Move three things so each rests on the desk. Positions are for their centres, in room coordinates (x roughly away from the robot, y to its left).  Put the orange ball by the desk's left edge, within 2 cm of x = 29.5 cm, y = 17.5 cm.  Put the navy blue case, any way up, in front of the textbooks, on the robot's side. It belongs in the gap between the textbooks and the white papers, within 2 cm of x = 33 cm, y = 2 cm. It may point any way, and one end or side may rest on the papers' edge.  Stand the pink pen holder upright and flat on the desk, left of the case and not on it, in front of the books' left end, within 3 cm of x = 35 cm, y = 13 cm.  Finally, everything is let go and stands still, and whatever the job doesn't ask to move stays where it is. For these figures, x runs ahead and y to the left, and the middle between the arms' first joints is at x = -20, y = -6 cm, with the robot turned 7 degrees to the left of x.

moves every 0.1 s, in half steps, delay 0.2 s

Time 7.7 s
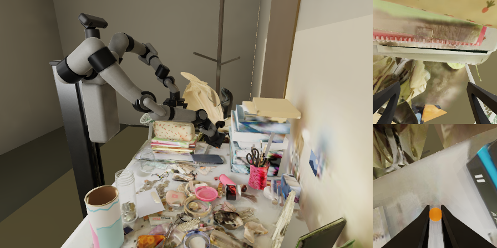C519 R544631522533582546584497445014e455553468 L484593539501600500400501509089e435506599

hold
hold
hold
hold
hold
hold
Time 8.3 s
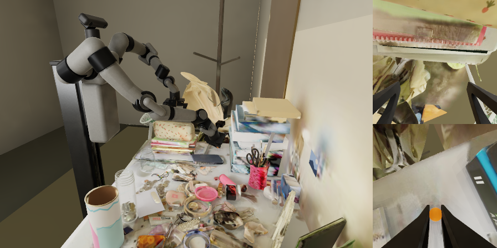C519 R544631522533582547584497446014e455552469 L484593539501600500400501509089e435506599

R498498502496506504500
R499494506495510509500
R492488521497522514500
R489482531500534516500
R480480544505540516500
R471484551511542515500
